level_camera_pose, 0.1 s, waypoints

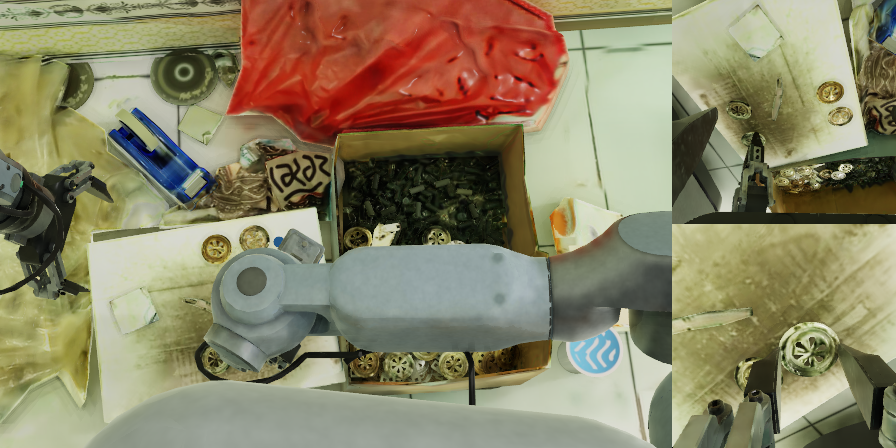R -96 1053 110, -11 99 -5, 86 7 -51, 38. L -261 919 208, 26 96 -5, 19 0 98, 100. Camera 1178, 0 97 25, 100 0 0
R476763278489599495586507449038 L435730302526596495519500598100

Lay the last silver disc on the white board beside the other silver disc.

R475765277489599495586507449031
